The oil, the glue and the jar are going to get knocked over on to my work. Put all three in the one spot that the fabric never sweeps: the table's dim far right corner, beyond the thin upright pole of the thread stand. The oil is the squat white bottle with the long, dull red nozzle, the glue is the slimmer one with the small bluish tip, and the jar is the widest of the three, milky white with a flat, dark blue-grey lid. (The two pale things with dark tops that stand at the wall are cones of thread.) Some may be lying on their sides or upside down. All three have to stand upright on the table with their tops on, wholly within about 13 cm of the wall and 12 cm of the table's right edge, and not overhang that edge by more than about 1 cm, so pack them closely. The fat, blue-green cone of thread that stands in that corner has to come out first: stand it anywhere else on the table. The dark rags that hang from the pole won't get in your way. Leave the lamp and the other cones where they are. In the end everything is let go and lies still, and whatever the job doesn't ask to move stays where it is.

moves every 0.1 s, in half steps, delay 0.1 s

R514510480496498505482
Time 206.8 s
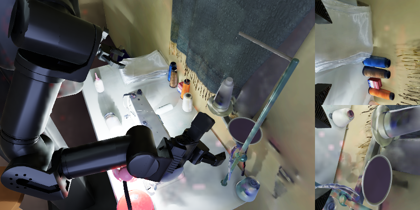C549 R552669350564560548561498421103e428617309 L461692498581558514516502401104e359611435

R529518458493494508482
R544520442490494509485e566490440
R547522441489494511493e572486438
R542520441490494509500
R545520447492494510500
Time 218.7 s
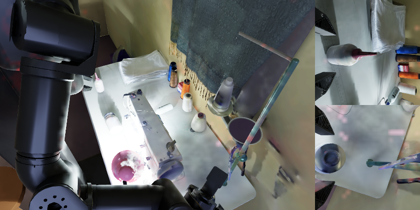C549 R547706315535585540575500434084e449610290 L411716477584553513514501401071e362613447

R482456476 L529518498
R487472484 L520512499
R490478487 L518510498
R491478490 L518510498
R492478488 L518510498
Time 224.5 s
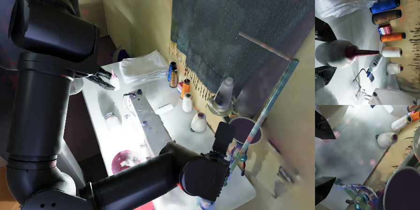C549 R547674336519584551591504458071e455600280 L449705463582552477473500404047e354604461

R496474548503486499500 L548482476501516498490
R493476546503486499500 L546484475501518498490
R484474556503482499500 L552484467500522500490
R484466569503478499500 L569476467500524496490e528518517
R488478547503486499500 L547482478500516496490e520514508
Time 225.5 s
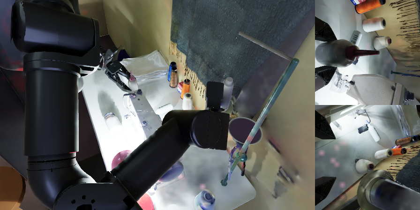C549 R540660363504581558599504487071e467598280 L474697449570551451443500418047e365609470

R480476557503484499500 L549480468502522501490
R473470569505480498500 L565470465501524496490
R484480547503486499500 L551476479501516496490
R484482547503486499500 L547478478501516498490
R481478559503482497500 L552478467502520501490
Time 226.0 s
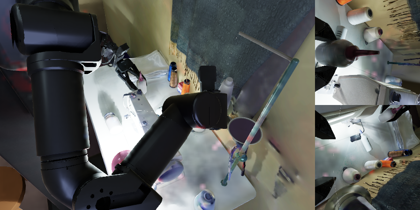C549 R535655375497580560600504500071e473598283 L484693443562552441430501428047e374613474

R477474570505480498500 L568468464503522499490
R486482546503486499500 L551472475501516498490
R487484549503486497500 L549472474501516498490
R482484562503484497500 L552474467502520501490
R478482573503480497500 L565466461501522498490
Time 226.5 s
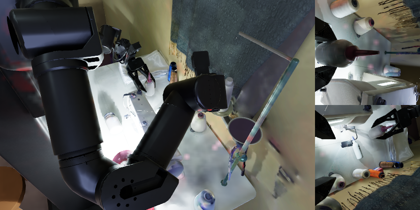C549 R530651387490579561599503512071e480600286 L494689437551554434421500439047e384616477

R486486552503486497500 L548474476501514496490
R487492551503488497500 L548476476503514499490
R483498560503488499500 L550476466503520503490
R478498567503486499500 L562464462503520499490
R486498552503488499500 L554468472501516498490
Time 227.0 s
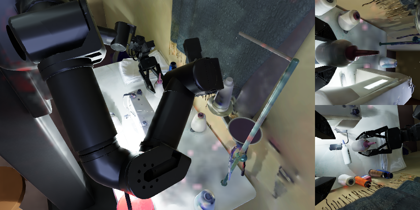C549 R525649401483577561597501525071e487603294 L505684429539556427412500453047e398620478

R489510539503494499500 L539476477500514500490
R493520529 L531482480502510501490
R492522525500498500500 L529484481503508499490
R496516520 L522486483500508500490
R497512518 L517490485500506500490
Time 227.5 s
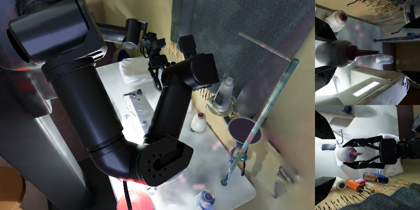C549 R522652411480577561595500530071e490606301 L515678424531557424407501463047e411620477

R497512514 L515492489502506501490
R497512512 L511492489
R499510513 L513492490500504500490
R499510514500498500500 L511492487500506500490
R499508513 L511494487
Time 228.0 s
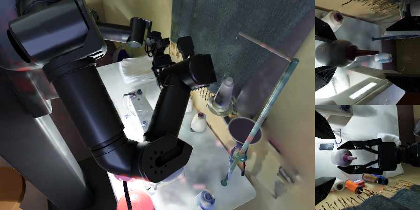C549 R521654414480577561595501531071e490608303 L518677422527558423406501467047e416620477

R500506506 L507494492
R500502504 L502498494
L500500496
L500500496
L500500496
L500498496
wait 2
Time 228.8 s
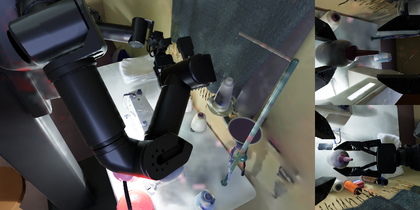C549 R521655415480577561595501531071e491608305 L519676421526558423405501469047e418620477

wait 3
R497520512
R494536521503500499500
R490534520
R490528515
R492524516
R492522516
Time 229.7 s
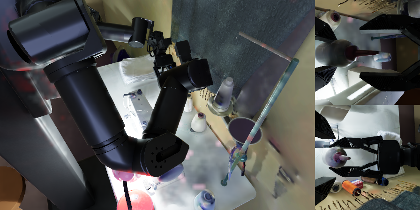C549 R520661419481576562595499531071e489611307 L519676421526558423405501469047e418620477

R495516513
R496512511
R496512509
R496512509
R496512509
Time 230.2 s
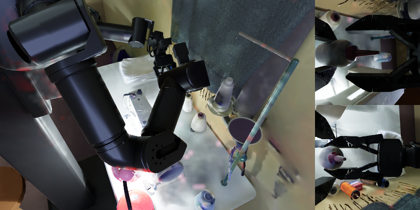C549 R519666422480576562595500531071e489613310 L519676421526558423405501469047e418620477

R496510509
R499506504
hold
hold
hold
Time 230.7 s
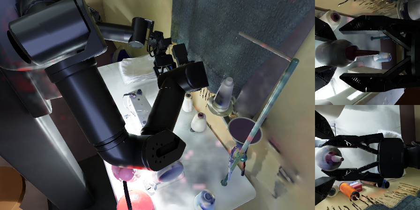C549 R518667424480576562595500531071e489613311 L519676421526558423405501469047e418620477

R500500500500500500460
R500500500500500500460
R500500500500500500460
R500500500500500500460
R498500499500500500460
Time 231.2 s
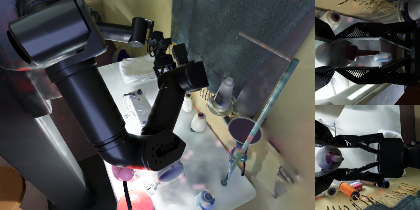C549 R519667424480576562595500531047e489613311 L519676421526558423405501469047e418620477

R498500499500500500460
hold
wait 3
L500500500500500500520
L500500500500500500520
L500500500500500500518
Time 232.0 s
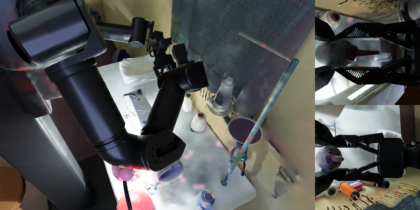C549 R518667424480576562595500531047e489613311 L519676421526558423405501469053e418620477

L500502500500500500508
hold
hold
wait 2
L492484525
L484466547
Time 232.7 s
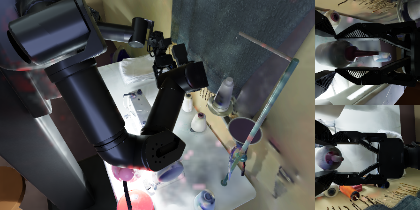C549 R518667424480576562595500531047e489613311 L519676421526558423405501469065e418620477

L488474542
R511504478499508502490 L486476542
R519510456497516501490 L479466548
R524516443497520501490 L478460567
R513512462499512502490 L484476545
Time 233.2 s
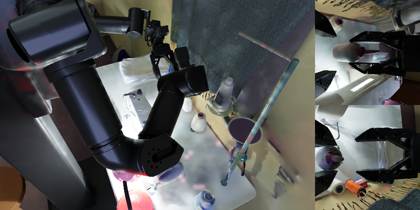C549 R521668418484577562597500525047e486613308 L515666432526557422405501469065e414617483

R515514456497514501490 L489490534507506498500
R522512444497520501490 L486492529510512495500
R526518429497526501490 L489490539514514492500
R516514453499518502490 L491494529509510495500
R512512458499514502490 L495502517509510495500
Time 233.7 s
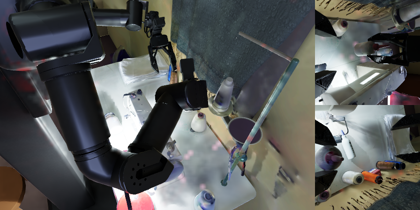C549 R526672406493578563600501509047e479611300 L512663440522561424403506477065e412614488

R518510455497516501490 L495510513513514494500
R522514444497518501490 L495512513514516492500
R519514445497518501490 L497510514514516492500
R522514444497520501490 L497512512514514492500
R521512446497520501490 L498512510514514492500
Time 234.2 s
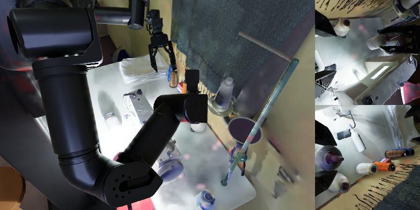C549 R531674394502579562600502494047e473610294 L512665443517567428402515490065e415612490

R522512444497520501490 L496514509513516494500
R520512443499518502490 L497514507513516494500
R522514444499518502490 L502514507514516492500
R524514445497520501490 L501516503514516492500
R522514444497520501490 L501516503514516492500
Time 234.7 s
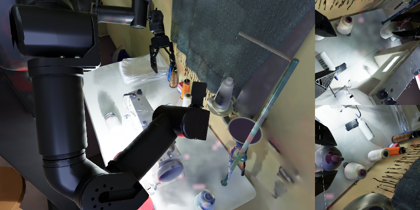C549 R536677380511580559598503478047e466609290 L511668444512575435403522506065e419611491

R522514444499520502490 L500516500512516492500
R522514444500520500490 L502516501512516492500
R524514443498520499490 L502518501511516494500
R522514444497520501490 L502516501511516494500
R523512442497520501490 L504518501514516492500
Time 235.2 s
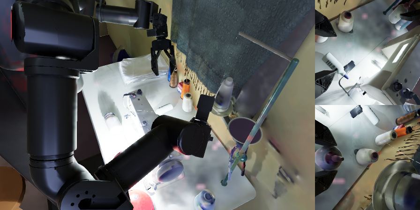C549 R542680369520580556593502464047e460608289 L511672444509580441406526521065e422610491

R523512442499520502490 L504518501514516492500
R524514443499520502490 L503518499512516492500
R524514443498520499490 L503518499512516492500
R524512445498520499490 L503520499511516494500
R524514445500520500490 L505518498511516494500
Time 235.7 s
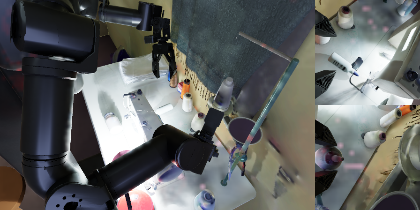C549 R548682354529581551585502448047e455609289 L511678445507586450413530539065e427609490

R526514444500520500490 L504518500514516492500
R528514444500520500490 L505520498514518492500
R527512446498520499490 L503520497512518492500
R535512443498522499490 L505520498512516492500
R541514439500526500490 L504522500511516494500
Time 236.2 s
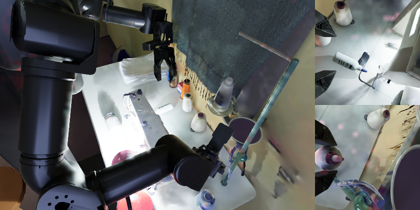C549 R554685342537581545576501436047e452610290 L512682444506591458421530554065e431609489

R544514436500526500490 L503522497511516494500
R529508460500518500490 L504514500508510497500
R537508465501518498490 L503512497506510496500
R551514462501522498490 L504516500509512495500
R561516453499528497490 L503520497510514495500
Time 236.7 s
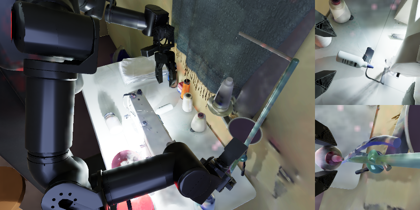C549 R564689328545582536562501421047e455613294 L513687444506594466431529566065e434608488

R541508473501516498490 L503512499506508496500
R544510487503516499490 L503512497506508496500
R560518485501520498490 L502518501509512495500
R573520488501524496490 L503520497509514495500
R549512496501516496490 L503512499505508498500
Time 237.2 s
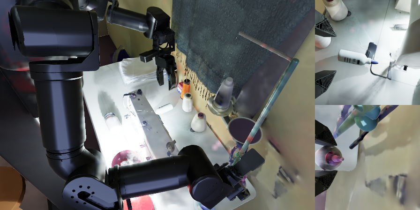C549 R577693321552581527546499411047e463617301 L514692444507596472439526575065e437608486

R547514506503512499490 L503512497505508498500
R559526504501514498490 L504518500506510496500
R572530509501516498490 L503520497509510495500
R547518512503510499490 L503512499505506498500
R538526519 L503522493503508497500
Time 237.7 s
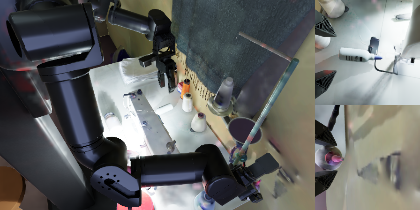C549 R589699320556580520535499406047e474619309 L515696444508597477446524581065e439608485

R535544520501502498490 L506534496506510496500
R531550525 L502538494508510497500
R525538523 L503528493505506498500
R524528516 L502522494
R519524512 L501518496502502501500
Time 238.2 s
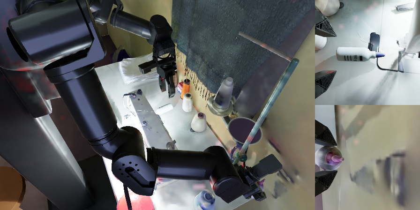C549 R597708325557580520533499406047e484618317 L516703442510598481452522585065e442608482

R517520511 L501516498
R513518510 L501512496
R512514509 L501510498501502498500
R508510507 L500508500
R506510507 L500508500
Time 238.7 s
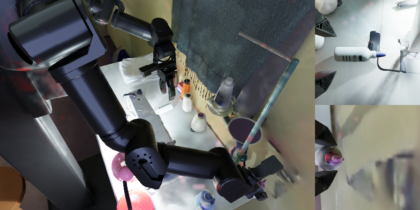C549 R600712326557580520533499406047e491615320 L516706442510598481453521586065e443609480

R505512504 L500510500
R505514504 L501510498
R505512504 L501510498
R499510504 L501506498
R495508502
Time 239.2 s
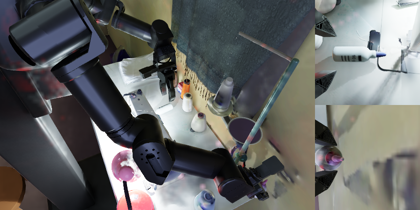C549 R603714327558579520533499406047e495613322 L516708441510598481454521586065e444609479

R493508502
R491508501
R491508501
R491508501
R493508502
R493508502
R494508500
R494506500
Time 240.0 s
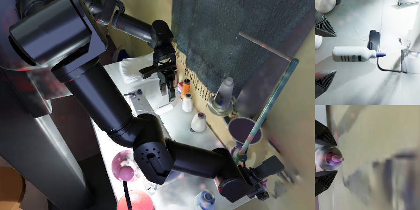C549 R603714327558579520533499406047e495613323 L516708441510598481454521586065e444609479

R494506500
R494506500
R494506500
R494506500
R494506500
R494506500
R494506500499502502514
R494506500499502502508
R494506500499500502507
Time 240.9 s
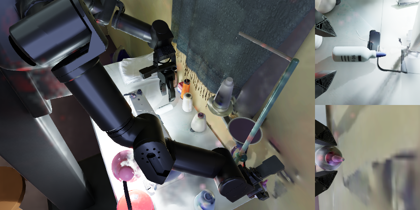C549 R602715327557580519533499406051e495613323 L516708441510598481454521586065e444609479

R504496500
R506494500
R506494500
R504494500
R490476494 L499518497
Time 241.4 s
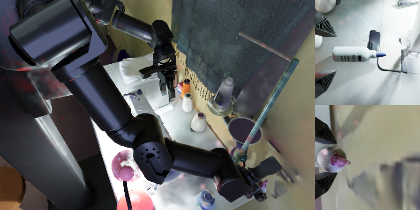C549 R601715327557580519533499406054e494614322 L516708441510598481454521586065e445609478

R475460488 L498536493
R463452475 L497542490
R462454470 L499536491
R468460472 L503528493
R479476481 L502518494
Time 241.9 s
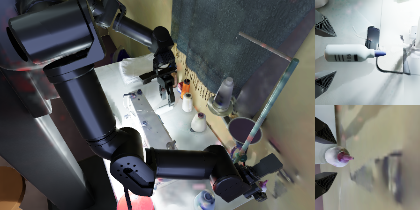C549 R596705324557580519533499406054e482618315 L516717440510598481454521586065e447610475

R485482483 L502516494
R487480484 L501518496
R488482482 L501518496
R489486485 L501514496
R490490487 L501512496
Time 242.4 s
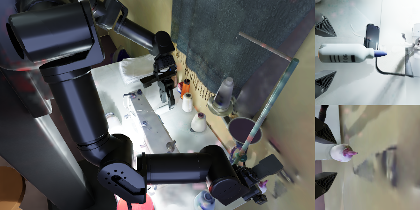C549 R593700320557580519533499406054e477619311 L517721439510598481454521586065e450610471

R494490489 L501510496
R493490491 L501510496
R493490491 L503508499
R491490490 L503508499
R494496493 L503506499
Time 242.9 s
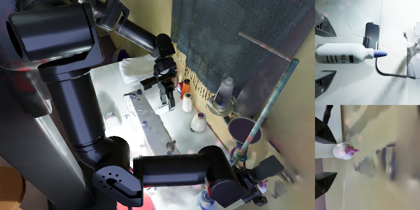C549 R591697318557580519533499406054e475618309 L517724439510598481454521586065e452609469

R497500497
hold
hold
hold
L500500500502500501460
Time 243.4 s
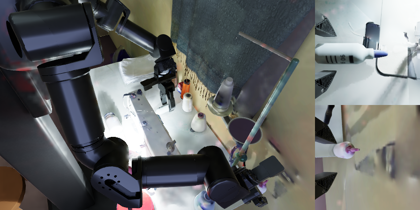C549 R591697317557580519533499406054e475618309 L517724438510598481454521586065e452609468

L500500500502500501460
L501498498500502500460
L500498500500500500461
L500500500500500500461
L498500499500500500461
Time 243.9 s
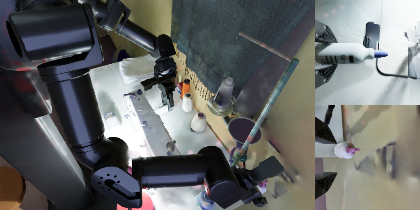C549 R591697317557580519533499406054e474618309 L517724438510598482454520586040e453609468

L498480499
L497462501
L500446500
L497442501
L500464500
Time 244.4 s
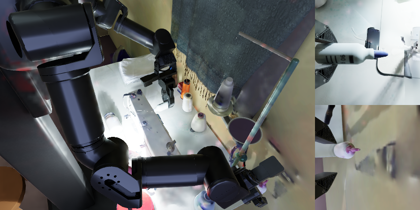C549 R591697317557580519533499406054e474618309 L517716438510598483454520587040e449610473

L499490502
L496500500
hold
hold
hold
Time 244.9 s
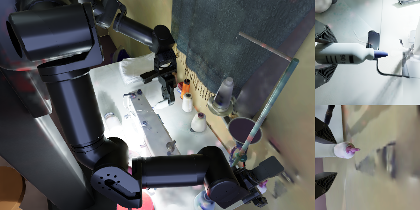C549 R591697317557580519533499406054e474618308 L517713438510598482454520586040e447610475

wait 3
R481486505505492498512 L502490494496496500490
R463472511511482494512 L507482488493490502490
R450462508512478492509 L510476487491486501490
R441460507512476492500 L511474483489484500490
R450466506509480493500 L509478488492486499490
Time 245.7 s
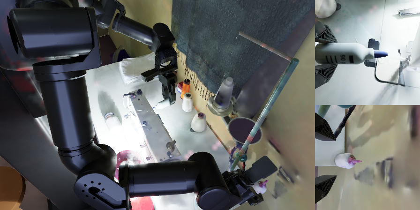C549 R585692320557576531543505410065e467618304 L518710436510597478449524583040e446610476

R450468506509480493500 L508476486491486501490
R448462518511478489500 L509472482489484502490
R450464513510480491500 L511472483489484500490
R448466518511480494500 L509472482489484500490
R448460523512478492500 L508470480487484501490
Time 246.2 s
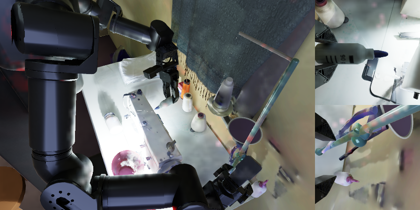C549 R573682325555567550560510421066e455615296 L521703432513595471438530573040e442612476

R453460522510480491500 L507470481489484502490
R452462524509480493500 L507470483489484502490
R450458530512478492500 L507468477487484501490
R452458529512480492500 L506470479489484502490
R452460529510480491500 L504468478489482502490
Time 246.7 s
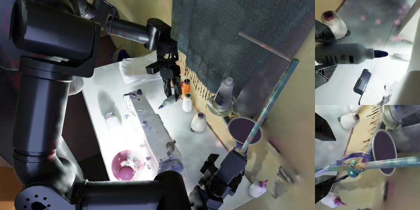C549 R560670332548556567575512435066e446611292 L523694427516592463428537559040e437614476

R453458533510478491500 L503466475487482501490
R453458531512480492500 L501468475487484501490
R455458532512480492500 L501470477487484501490
R453458533512478492500 L501468475487484501490
R454456536513478490500 L499468474486484503490
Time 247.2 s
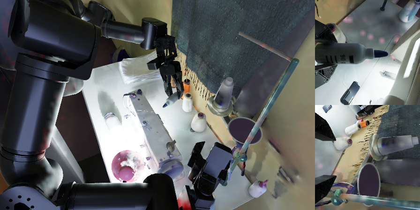C549 R547658341537544582588512454066e440609291 L524685421522587456419542542040e431618475

R454458536513480490500 L500466472486482503490
R453458537512480492500 L501464470487482501490
R455458538512480492500 L500462468487484501490
R456458541513478490500 L497464469484484502490
R455458543513478490500 L500462468484484502490e480510490
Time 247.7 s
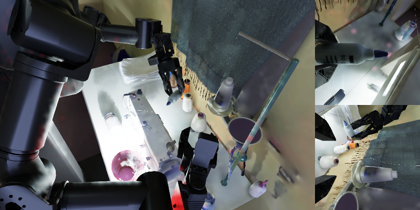C549 R536647350523532592596508473066e437608291 L524677416527582450413544524040e425621472

R455458545512478492500 L499464470486484503490e480508490
R472476528506488496500 L499478480491492501490
R476484529506490496500 L496470473487486501490
R472480538507488494500 L500448461481476503490
R479484531506490496500 L499460465485484500490
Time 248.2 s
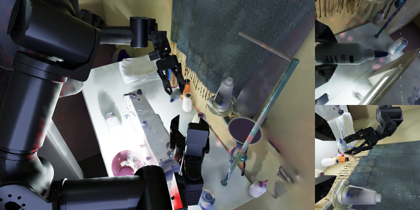C549 R527640359512524596599504487066e436608291 L524668410533577445410543506040e420623468

R479482531506490496500 L497460464485484500490
R478478534507490494500 L500454468481476503490
R482482529506492496500 L499458465484484502490e486506486
R491494529503496499500 L496468473487488501490e491502496
R496500533503496499500 L497470480491486501490
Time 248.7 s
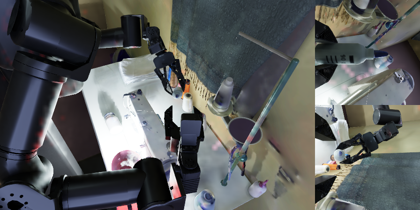C549 R522636365505519598600501494066e435609292 L524658403541570441410541486040e415626462

R498500533 L499468476489488502490
R501500524 L497476475491492501490
R500500522 L500482483494492500490e499500504
R500500522 L499484487494494500490e500498511
R498498521 L497486490496496500490
